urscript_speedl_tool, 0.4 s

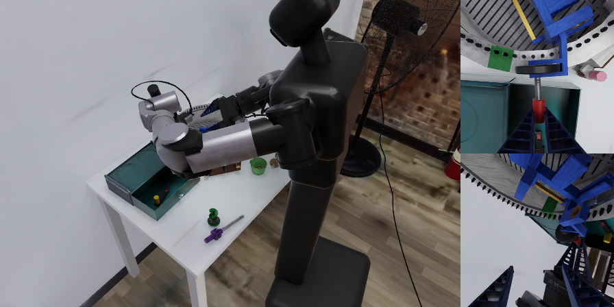R -91 835 1030, -83 56 4, 26 45 -85, 59. L -181 917 942, 15 95 27, 86 0 -50, 13. Camera 1044, 0 70 72, 100 -1 0

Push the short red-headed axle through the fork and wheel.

speedl(in_tool([0.000, 0.000, 0.000, 0.00, 0.00, 0.00]), a=5) # right
rq_move(110) # right
speedl(in_tool([0.008, 0.000, 0.000, 0.00, 0.00, 0.00]), a=5) # left
rq_move(255) # left
